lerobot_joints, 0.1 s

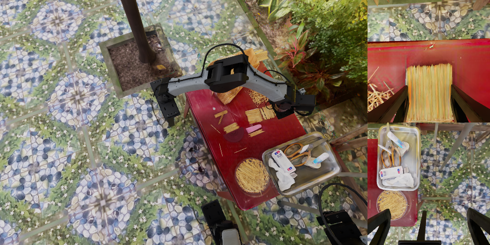R joints -12 78 98 -85 -5 -12, 276 -353 308, 44 0 -90, 1 -100 1, 98. L joints -33 139 113 -44 -15 -29, 484 50 23, 42 4 -91, 0 -100 -4, 54. Camera -49 -45 876, 10 23 -97, 92 -39 0
{"right_j1.pos": -12.0, "right_j2.pos": 77.9, "right_j3.pos": 98.3, "right_j4.pos": -84.8, "right_j5.pos": -5.4, "right_j6.pos": -11.8, "right_grip.pos": 100, "left_j1.pos": -32.9, "left_j2.pos": 139.1, "left_j3.pos": 113.0, "left_j4.pos": -43.8, "left_j5.pos": -15.2, "left_j6.pos": -29.4, "left_grip.pos": 55}

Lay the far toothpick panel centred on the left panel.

{"right_j1.pos": -12.0, "right_j2.pos": 77.9, "right_j3.pos": 98.3, "right_j4.pos": -84.8, "right_j5.pos": -5.4, "right_j6.pos": -11.8, "right_grip.pos": 100, "left_j1.pos": -32.7, "left_j2.pos": 137.4, "left_j3.pos": 115.3, "left_j4.pos": -42.8, "left_j5.pos": -15.7, "left_j6.pos": -29.0, "left_grip.pos": 51}
